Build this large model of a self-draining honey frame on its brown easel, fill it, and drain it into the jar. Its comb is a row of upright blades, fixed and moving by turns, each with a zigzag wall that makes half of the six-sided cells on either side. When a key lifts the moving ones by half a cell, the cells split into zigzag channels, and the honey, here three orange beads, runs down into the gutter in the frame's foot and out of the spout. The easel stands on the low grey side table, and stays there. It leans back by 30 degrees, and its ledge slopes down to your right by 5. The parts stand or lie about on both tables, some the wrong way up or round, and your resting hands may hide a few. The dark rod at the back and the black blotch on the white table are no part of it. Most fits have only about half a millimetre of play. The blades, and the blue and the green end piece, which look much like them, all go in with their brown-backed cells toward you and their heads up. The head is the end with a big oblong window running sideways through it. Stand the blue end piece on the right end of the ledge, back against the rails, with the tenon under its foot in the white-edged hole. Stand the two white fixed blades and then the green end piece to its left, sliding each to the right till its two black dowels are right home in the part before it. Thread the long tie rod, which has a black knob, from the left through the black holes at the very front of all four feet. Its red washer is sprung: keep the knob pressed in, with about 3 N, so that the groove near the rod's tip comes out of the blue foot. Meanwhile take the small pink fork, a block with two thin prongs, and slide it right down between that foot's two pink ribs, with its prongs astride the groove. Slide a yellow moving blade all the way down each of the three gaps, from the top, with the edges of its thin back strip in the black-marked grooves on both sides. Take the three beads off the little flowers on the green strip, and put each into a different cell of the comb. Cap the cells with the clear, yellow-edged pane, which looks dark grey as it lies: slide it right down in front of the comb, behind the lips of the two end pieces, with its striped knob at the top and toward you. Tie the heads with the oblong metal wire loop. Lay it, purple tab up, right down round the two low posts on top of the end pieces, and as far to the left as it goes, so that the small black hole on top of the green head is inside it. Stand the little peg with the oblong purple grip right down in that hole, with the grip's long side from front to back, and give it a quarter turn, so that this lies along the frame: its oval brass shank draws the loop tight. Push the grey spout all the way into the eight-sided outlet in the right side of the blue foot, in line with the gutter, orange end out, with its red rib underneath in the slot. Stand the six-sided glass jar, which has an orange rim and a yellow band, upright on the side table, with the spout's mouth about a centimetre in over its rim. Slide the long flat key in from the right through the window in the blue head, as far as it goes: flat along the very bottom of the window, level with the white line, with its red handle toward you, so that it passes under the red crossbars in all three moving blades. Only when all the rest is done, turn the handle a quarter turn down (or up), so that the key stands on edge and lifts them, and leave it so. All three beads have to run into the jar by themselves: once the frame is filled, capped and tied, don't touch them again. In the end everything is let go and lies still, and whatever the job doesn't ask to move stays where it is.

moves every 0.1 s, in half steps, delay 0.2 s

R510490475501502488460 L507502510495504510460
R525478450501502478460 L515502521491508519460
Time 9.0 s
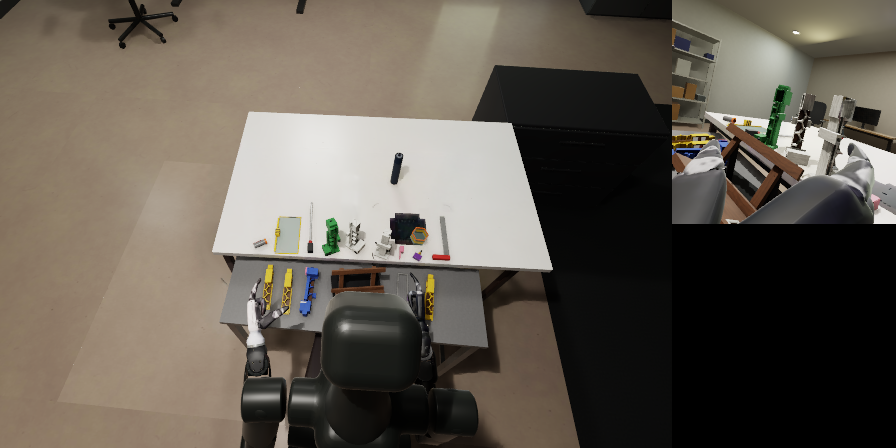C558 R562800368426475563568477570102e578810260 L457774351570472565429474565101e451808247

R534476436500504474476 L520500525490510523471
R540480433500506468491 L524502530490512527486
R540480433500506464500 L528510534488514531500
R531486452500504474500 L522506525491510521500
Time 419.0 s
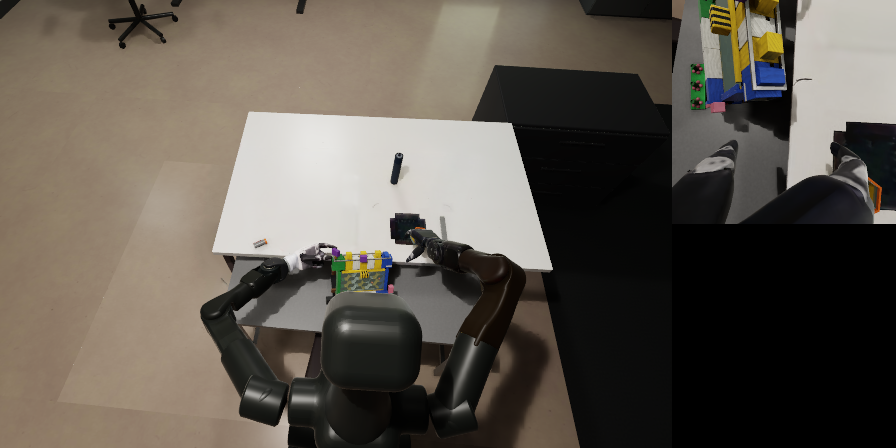C558 R573788401460592506501494600078e605705336 L504784392595474483529549582053e421766329

R545540545508512495500 L508504503
R545542545508512495500 L506504504
R541544545506510496500 L504504504
R535544548506510498500 L504504504
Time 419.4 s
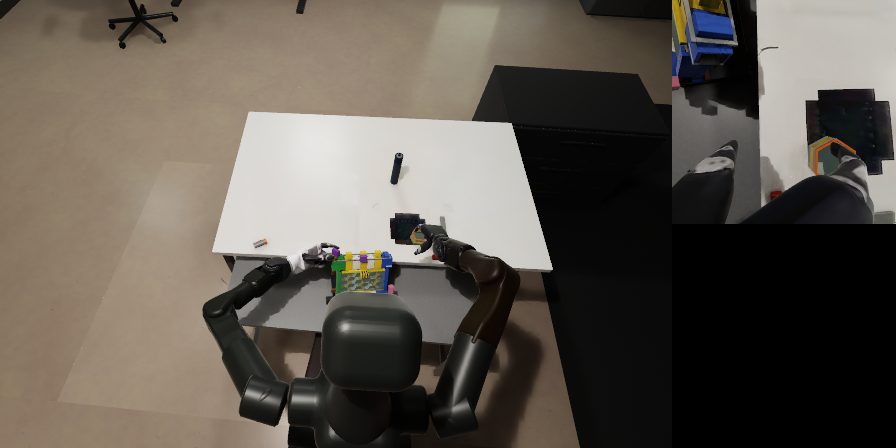C558 R583794411464592515510488599078e605713339 L505784393595474483529549582053e422766330

R527542542504508498500 L504504504
R516534525 L502504502
R507534520500504500500
R501532522e490548507 L498504502
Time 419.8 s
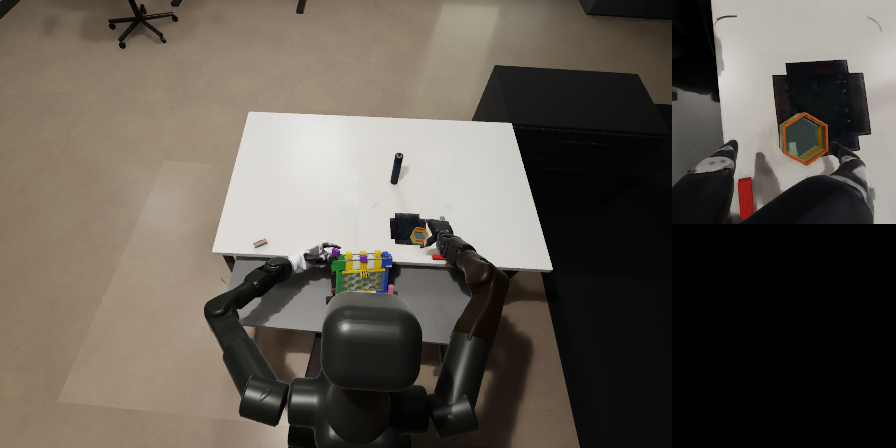C558 R590800419467592521515484597078e604723341 L506784393595474483529549582053e423766331

R499532518500502500500 L498504502
R503532512 L498504502
R503528508 Le496486506
R497522508498500498500 Le496488504
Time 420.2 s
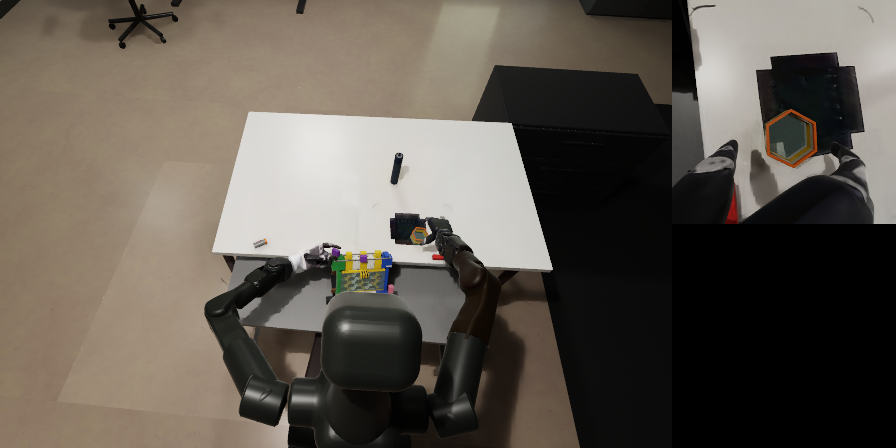C558 R591803424468592523518482597078e602730342 L507784393595474483528549582053e423766331

R497518508
R495516508500500500500
R497516508
R496516504
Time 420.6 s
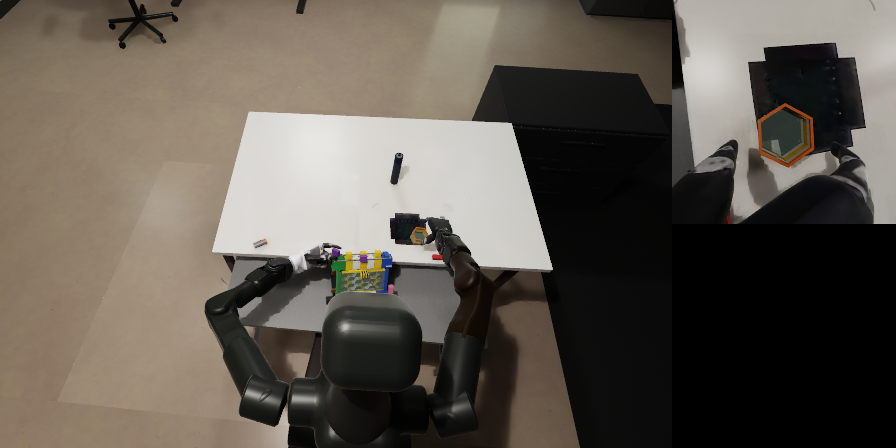C558 R592806426469592524518481597078e600734342 L507784393595473483529549582053e423765331

R494512500
R492508499
R494504498
R496504498
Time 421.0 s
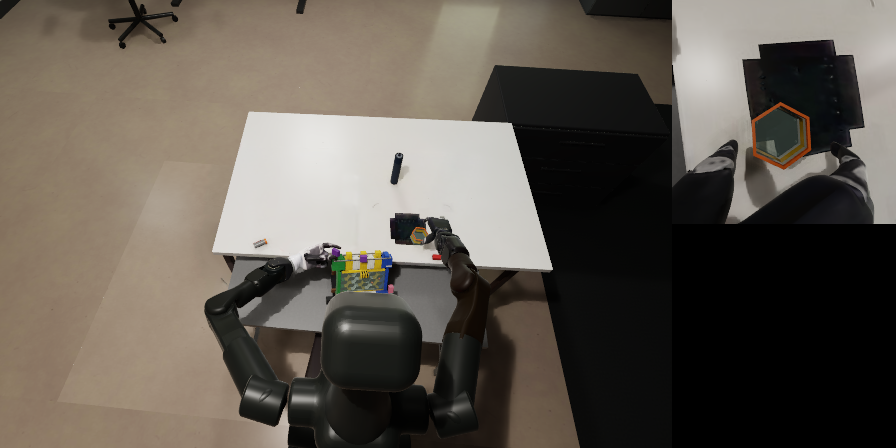C558 R592807427469592524518482597078e598737343 L507784393595473483528549582053e423764331

R496504498
R496504498
R498502500
hold
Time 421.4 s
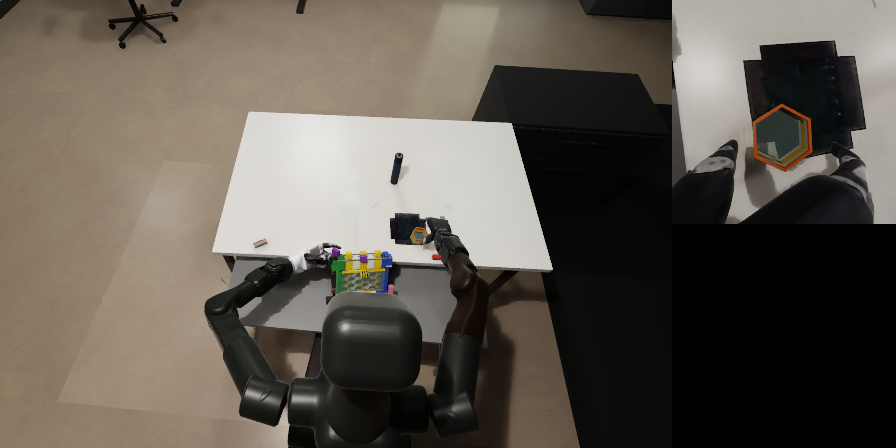C558 R592808427469592523518482597078e598737343 L507784393595473483528549582053e423764331

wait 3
L498498498500500498500
L496498498498502496500
L498498498498502498460
L500500498500502500460
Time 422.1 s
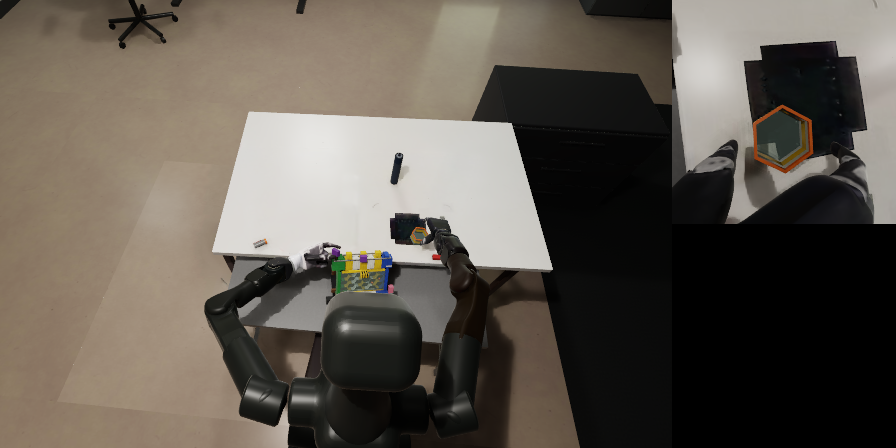C558 R592808427469592523518482597078e598737343 L506784393595472483529549582053e423764331

L500500498500502500472
L500500498500502500487
L500500498500502500490
L502500498500502500490
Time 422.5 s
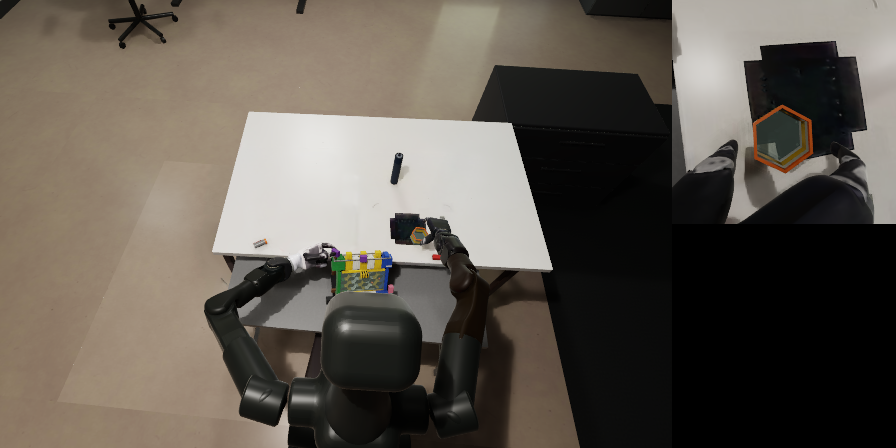C558 R592808427469592523518482597078e598737343 L506784393594472483529549582015e423764331

L500502498501488508490
L498502498501474514490
L496500496501468516490
L498500496499470516491
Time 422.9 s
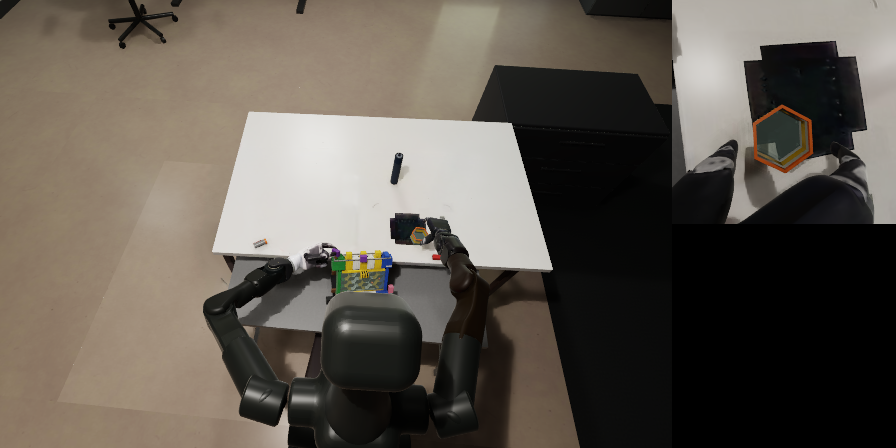C558 R592808427469592523518482597078e598737343 L507784393597478491520550584015e422764331

L498498496499470516491
L498498496501470518491
L500498496501470516491
L504496496501472516491
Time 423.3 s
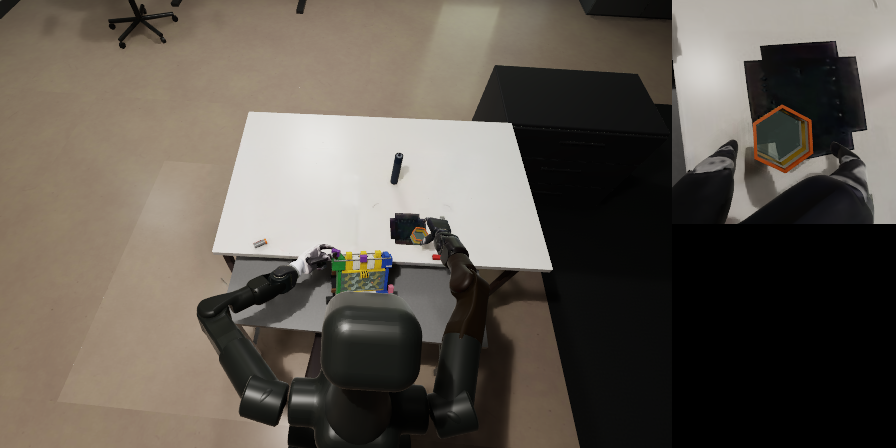C558 R592808427469592523518482597078e598737343 L506784393599490513494551586015e419763329

L506498496501472516491
L506498496501470518491
L506498498501470518491
L506498496501472518491
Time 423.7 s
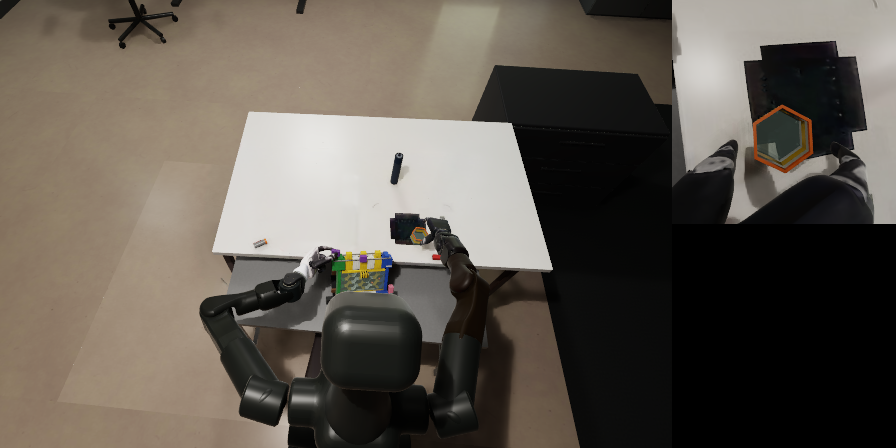C558 R592808427469592523518482597078e598737343 L506784393594502534469548582015e422764331

L506498496503484510491
L506498498
hold
hold
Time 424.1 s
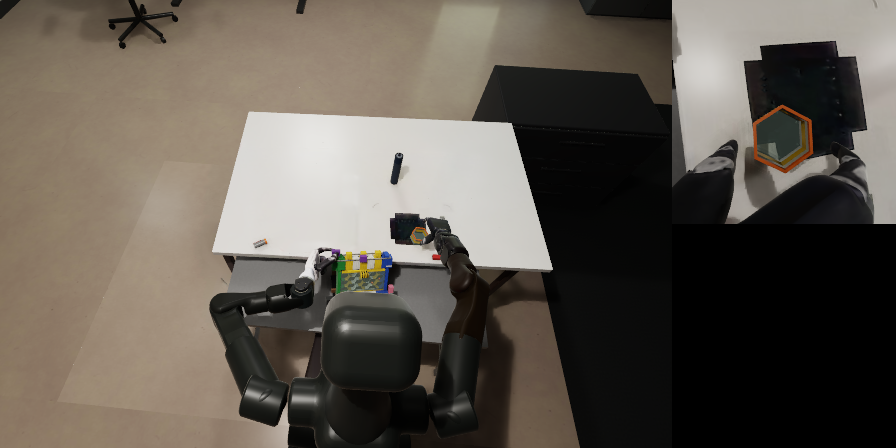C558 R592808427469592523518482597078e598737343 L506784393588509546455545577015e426765333

L500500500500500500534
L500500500500500500534
L500500500500500500520
L502500498500500500505
hold
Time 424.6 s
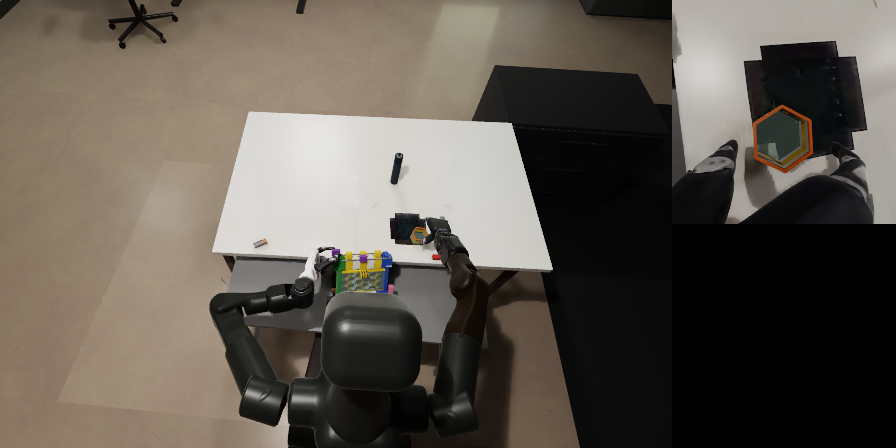C558 R592808427469592523518482597078e598737343 L506784393588509546455545577037e426766333

hold
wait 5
R496510500
R494518498
R492524497
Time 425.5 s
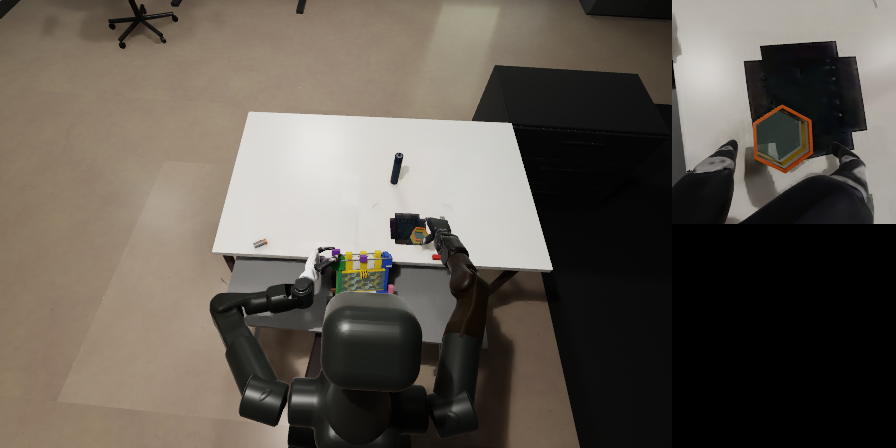C558 R592808427469592523518482597078e598738343 L506784393588509546455545577037e426766333

R492522499
R494518502
R494516502
R492518503
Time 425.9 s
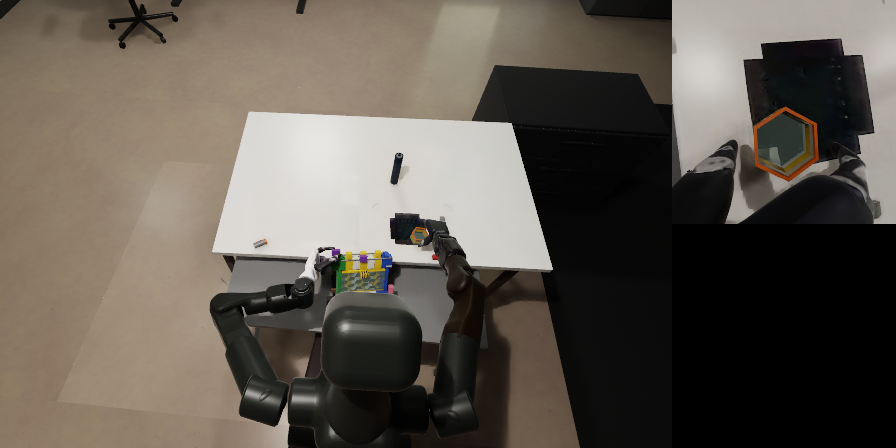C558 R591811427469592523518482597078e596741343 L506784393588509546455545577037e426766333

R494514500
R498508498500502500500
R502502498
R504498500500502500460
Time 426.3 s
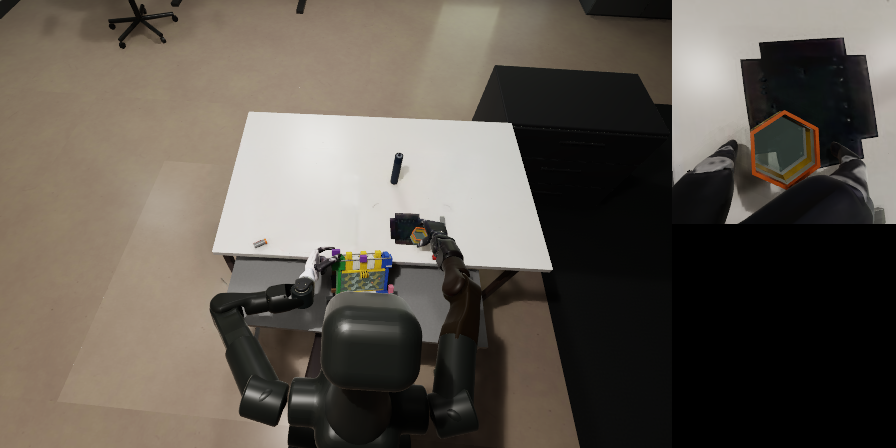C558 R590814427469592523518482597078e595744343 L506784393588509546455545577038e426766333

R504498502500502500460
R504498502500502500460
R504498502500502500460
R504498502502502500460
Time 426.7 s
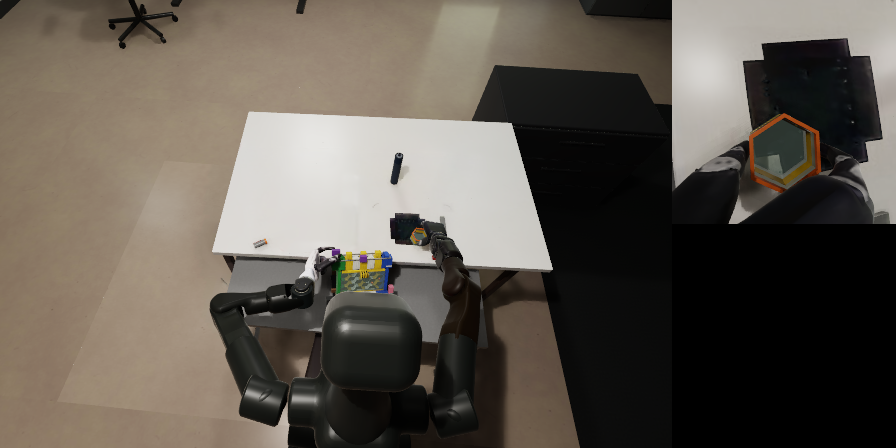C558 R590814427469592523518482597057e595744343 L506784393588509546455545577038e426766333

R504498502502500500460
hold
hold
hold
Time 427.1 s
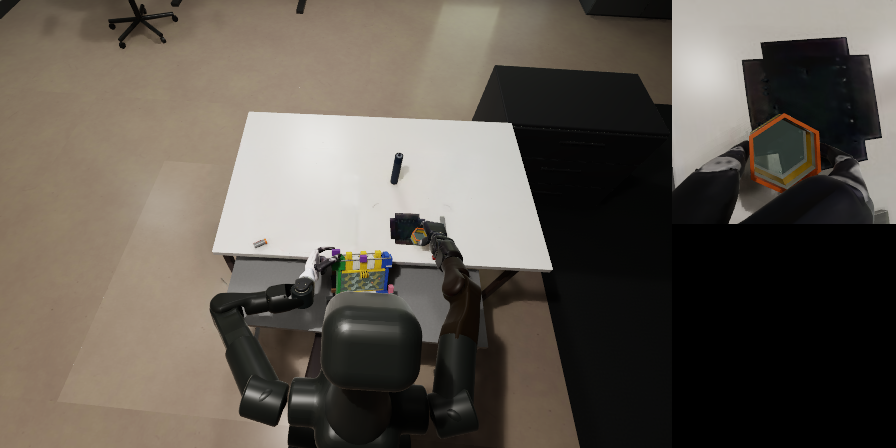C558 R590814427469592523518482597057e595743343 L506784393588509546455545577038e425765332

hold
R502482502 L484498495
R502464502 L467496490
R500454494494496502490 L451494485
R498442494490492505490 L445496480
R499444490486486507490 L434506496499502510500
R497450486485482511490 L427518513497504520500
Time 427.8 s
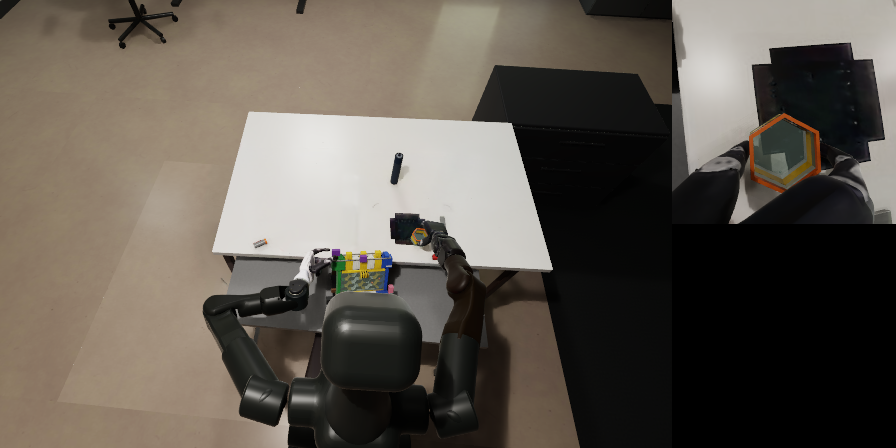C558 R589809425466593517516488598057e597739343 L500783390588509546455544578038e420763330

R501468492490488507490 L443516518499500518500
R503478492492488507490 L445516520499502520500
R495484482487484509490 L443522522498506524500
R495488480487484509490 L428522529500504526500
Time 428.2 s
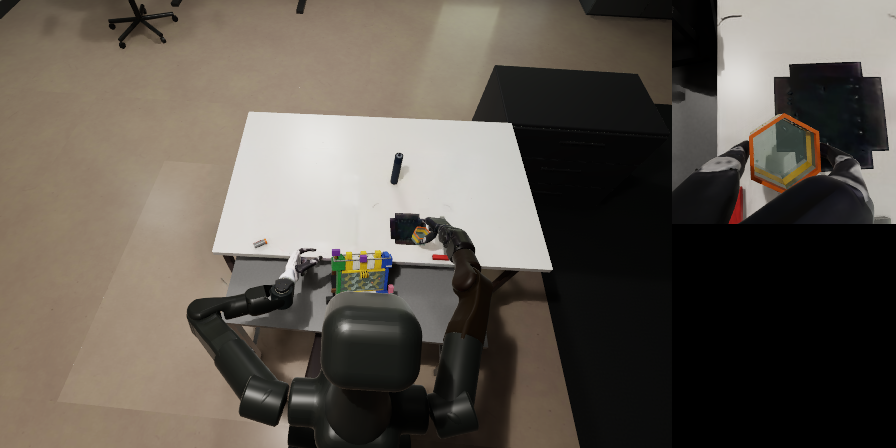C558 R588803422458591503506499600057e599735343 L490786391588520543453540579038e412757326

R495490478491484511490 L426518531502504526500e476444498
R486494473491482515490 L426522529500504528500e480442501
R488494471491480515490 L428516531500504528500
R490496471495482514490 L428514531500504528500
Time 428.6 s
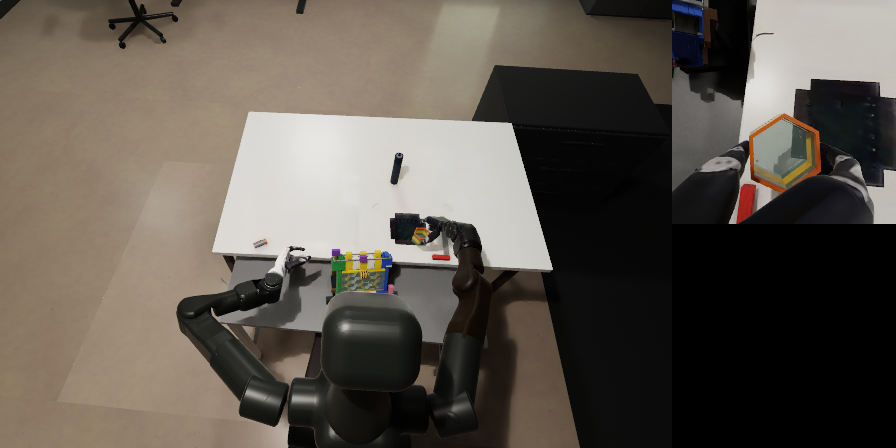C558 R586799417451587490492507599057e600737342 L476792396585536539450532580038e408750325

R486502469499482516490 L428520529500506528500
R485502463499480516490 L430522527500504526500e496458506
R499504460503484518490 L428522527498504526500e501458510
R503510456505484518490 L430516529500506528500
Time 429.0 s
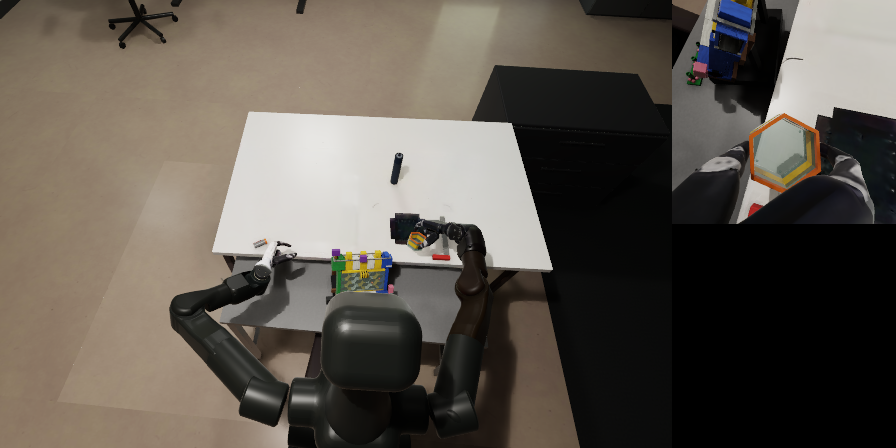C558 R581797412445582482477506597057e605741339 L463797401578551535448523582038e407743325

R503518452507484516490 L430512533502504528500
R500526448511488513490 L430520529498504526500
R496532444513488513490 L430524527498504526500e511478515
R498532444515490511490e550558438 L430522527498504526500e515478519
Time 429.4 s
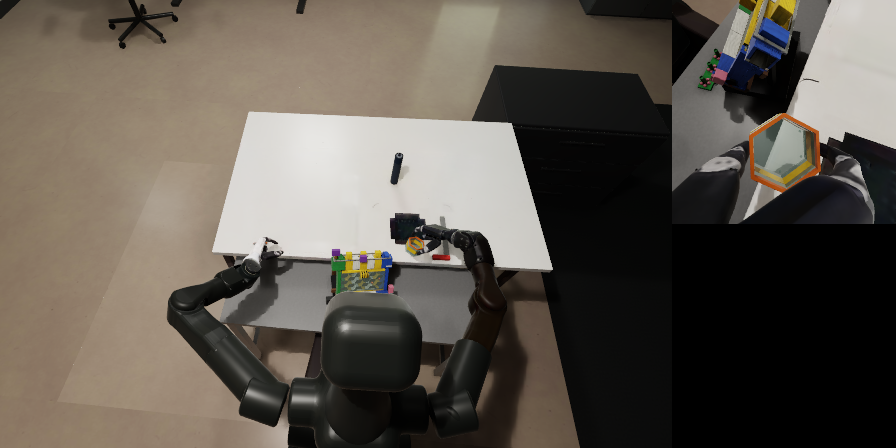C558 R579797405438576483467494594057e615749331 L450801406569565531449513585038e407738327

R494540440518494507490 L436520528500506526500
R487554433520496503490 L438518532500506526500
R489554431518496499490 L442522528498506524500
R492554436513500491490 L457522521499504518500
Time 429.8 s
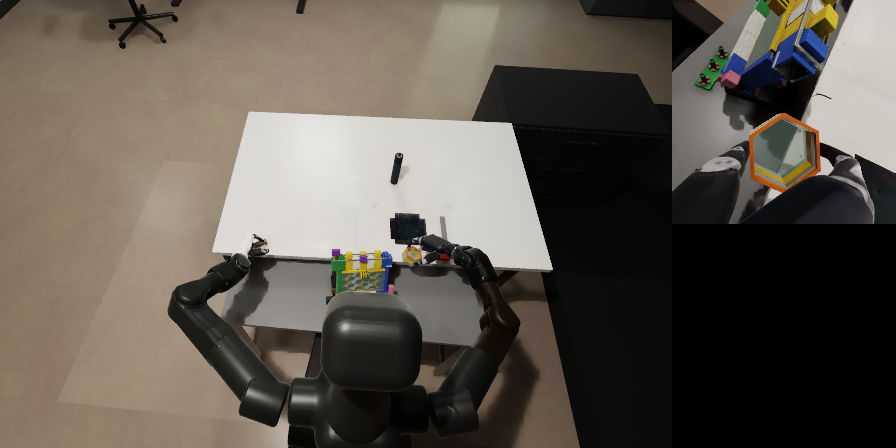C558 R576802395435575491462478590057e624758320 L436806411556578529450504587038e410737329

R490558441511502483490 L473522516499502512500
R484556441511502481490 L481528509497502510500
R482560443506504478490 L482526507499502510500
R483556449500506474490 L484522505499502508500e517506515
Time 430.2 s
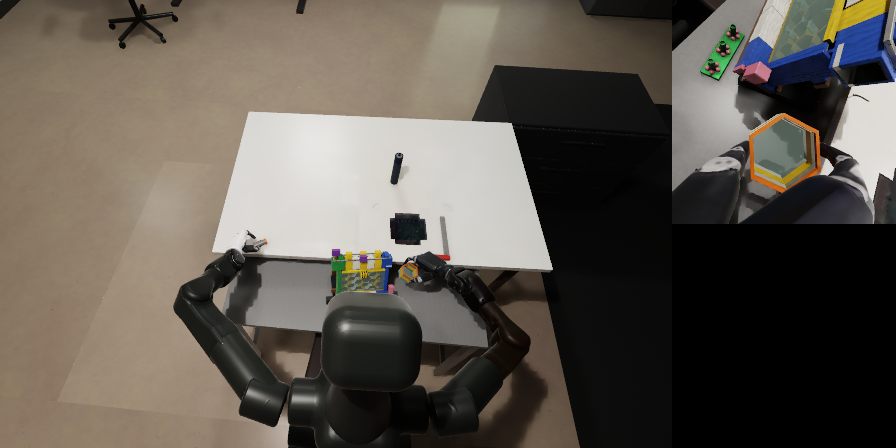C558 R574813385443582500461473588057e630764310 L430809415548583527452499588038e412738332

R483544459499504480490 L488516505e517500513
R480534473499502488490 L492510505498500504500
R483534485497502492490 L498500506
R481530489 L498500504
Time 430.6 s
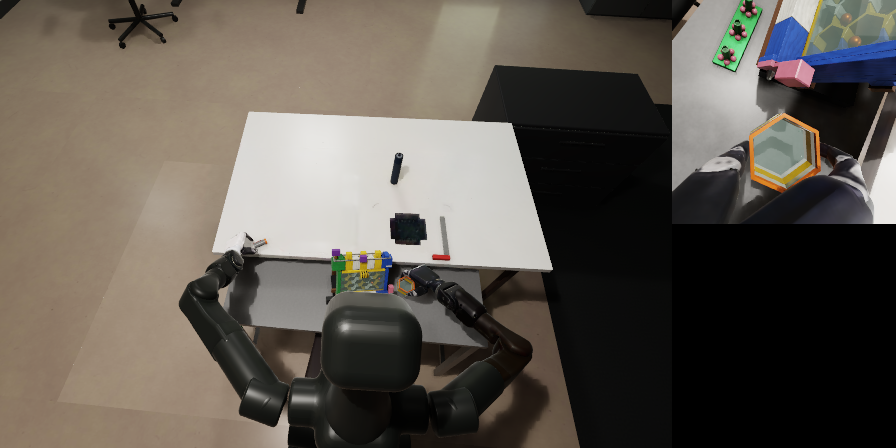C558 R573823377456590502462479590057e631767306 L427814416544586526453497588038e415740334

R482524493500500498490 L496500502
R486522495 L496502500498500500500
R488518495500500498490
R488516495500500496490 L498502500
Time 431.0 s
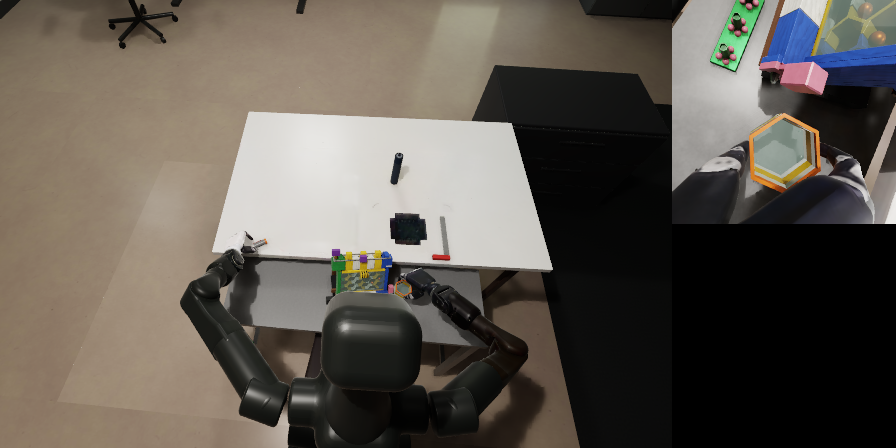C558 R571826376458591502461481590057e630769306 L427813416544586526453497588038e415740334

R490514497
R488514497500500498490 L498502502
R490514497
R492508499
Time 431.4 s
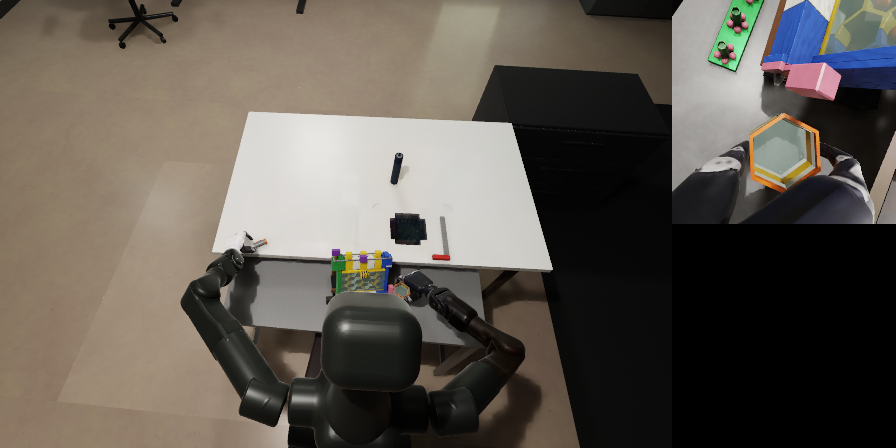C558 R570830375461592502462482591057e628771306 L426814417544586526453497588038e416740334

R494504498e494512494
R496500500e496510494
R494502496
R494502496
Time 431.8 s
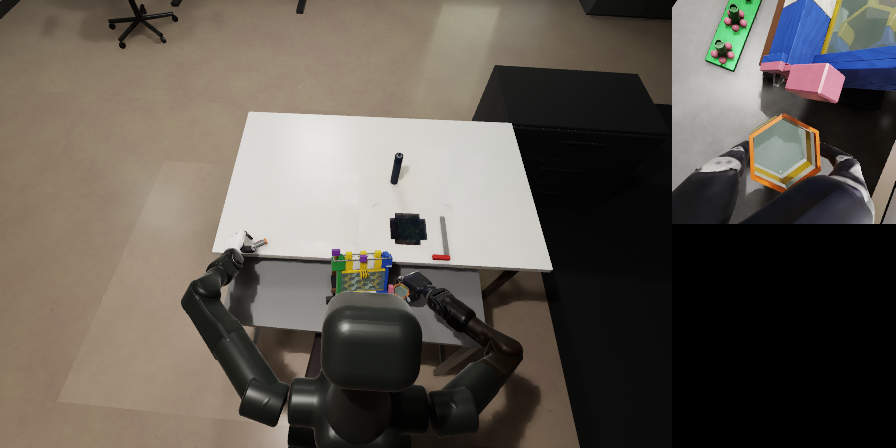C558 R569831376461592502462482591057e628772306 L426814417544586526454497589038e416740334

R494500498
R496500500
hold
hold
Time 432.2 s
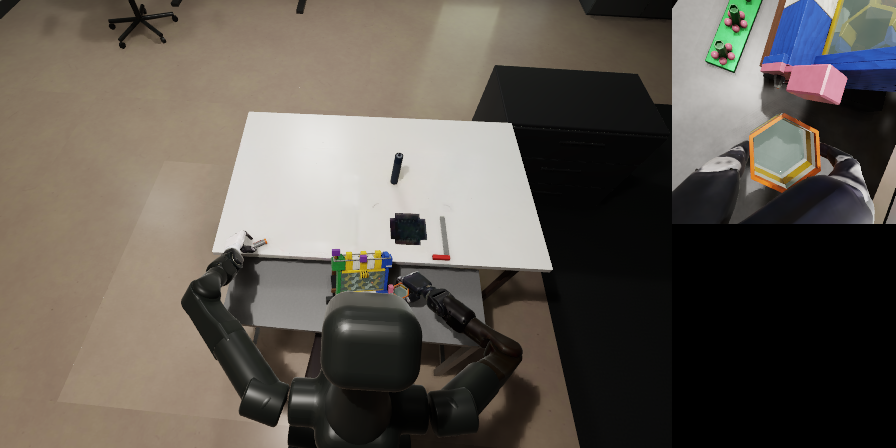C558 R569831375461592502462482591057e627773306 L426814417544586526454497589038e416740334

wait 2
R500506500
R500510498498500500490
R500514498
R500514498
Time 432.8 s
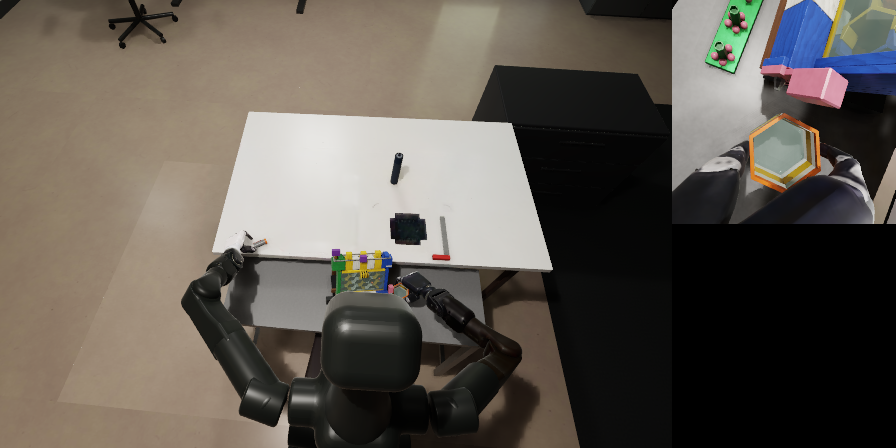C558 R569832375461592501462482591057e627773306 L426814417544586526453497588038e416740334

R500514500
R500514500
R498508500
R498504500e496510494
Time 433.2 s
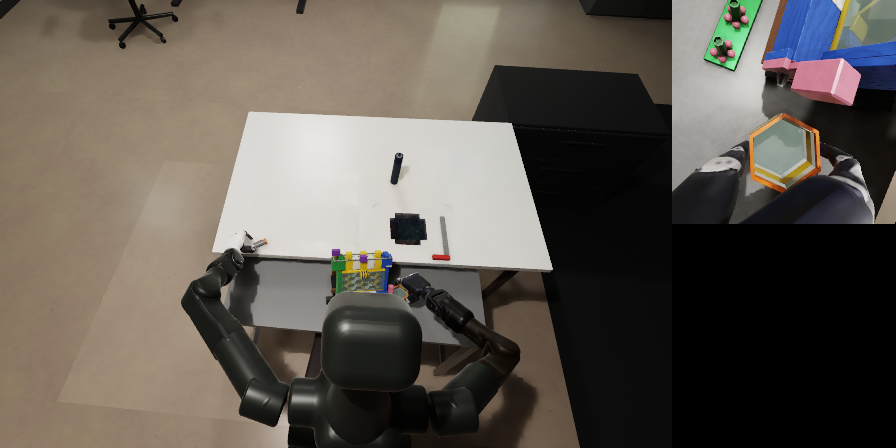C558 R569834375461592501462483591057e626774306 L426814417544586526453497588038e416740334

Re496510494
R500506496
R500504496
R500504496
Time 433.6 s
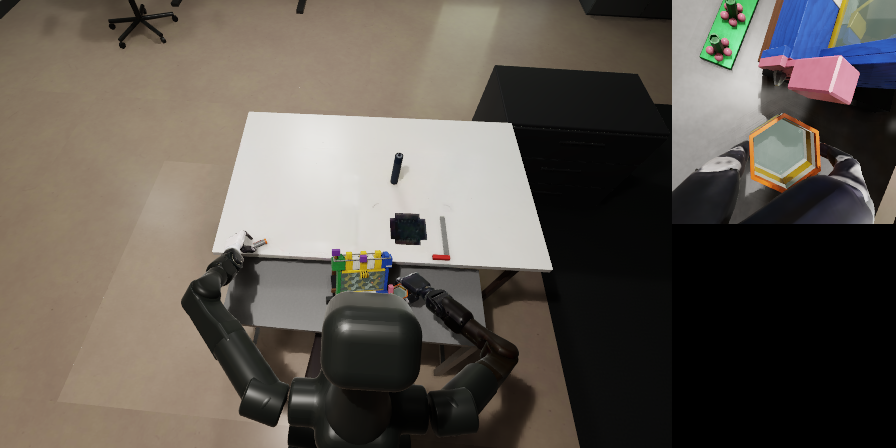C558 R569834376461592502462482591057e626776305 L426814417544586526453497588038e416740334

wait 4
R500502498498500500528
R500502498498500500528
R500502498500500500517
R502498502500500500505
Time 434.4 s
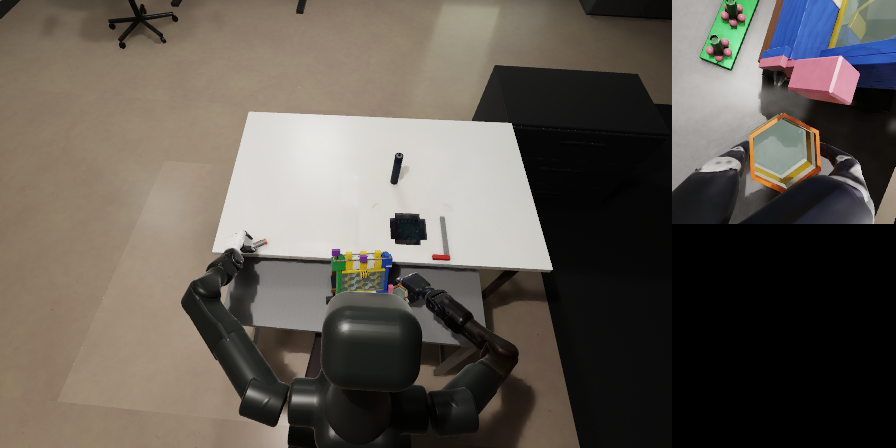C558 R569835375461592501462483591072e626776305 L426814417544586526453497588038e416740334

R500496504
R500496506
hold
hold
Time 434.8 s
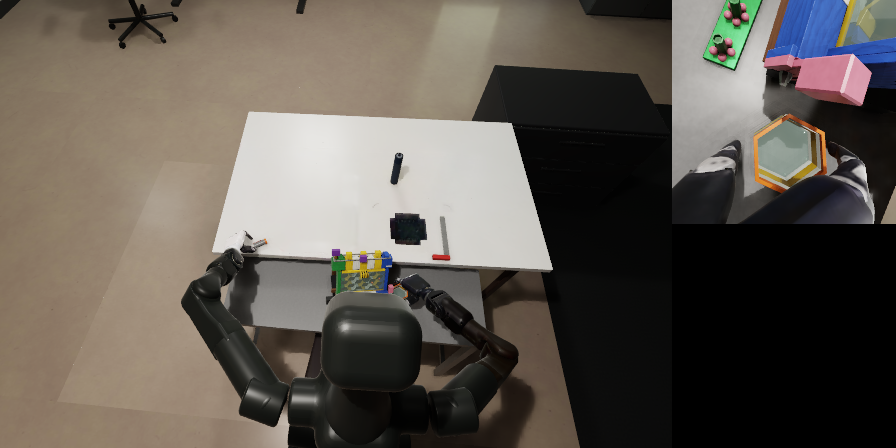C558 R569835375461592500462483591074e626776305 L426814417544586526453497588038e416740334

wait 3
L502506502
L504512504502498502500
L508518503
L506518502
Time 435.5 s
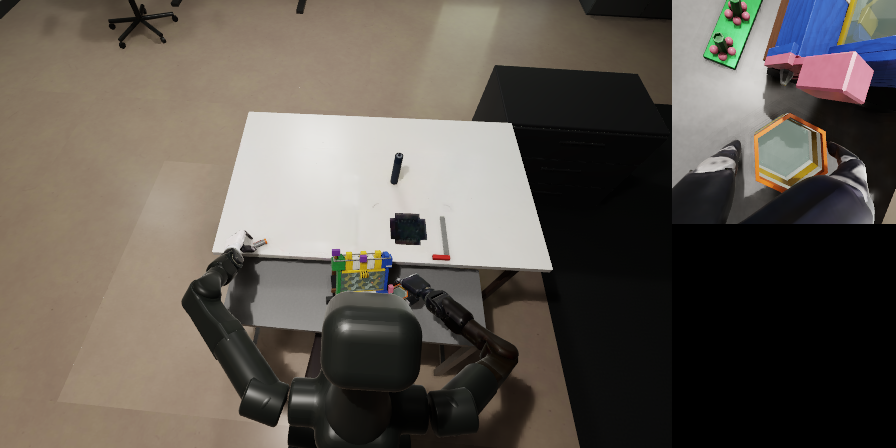C558 R569835375461592500462484591074e626776305 L427814417544586526453497588038e416741335

L504514502
L506512504
L506512504
L504508504
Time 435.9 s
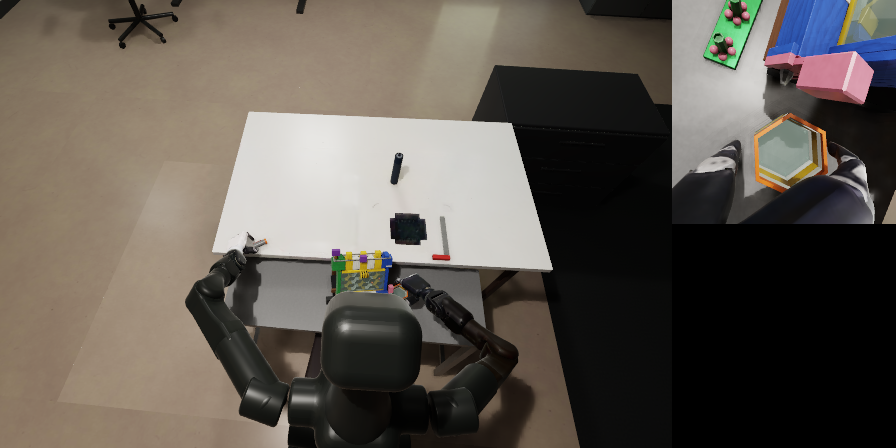C558 R569835375461592500462484591074e626776305 L428817418543586526453497588038e418743335

hold
L500500500500498498460
L500498500500498498460
L500500500500500500485
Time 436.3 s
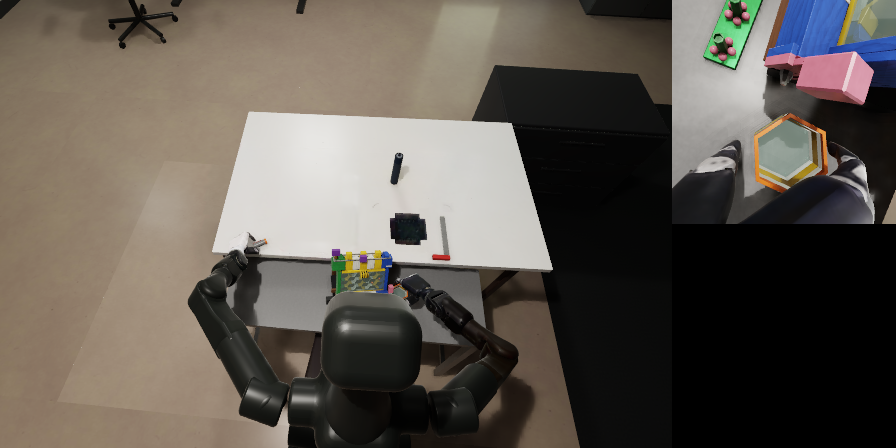C558 R569835375461592500462484591074e626776305 L428818418543586526453497588021e419744336

L500500500500500500485
L500500500500500500485
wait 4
R508484499 L498482500
R514470499502502500500 L496466500
R524454502 L507452489500500498490
R530448502 L523444480500502494490
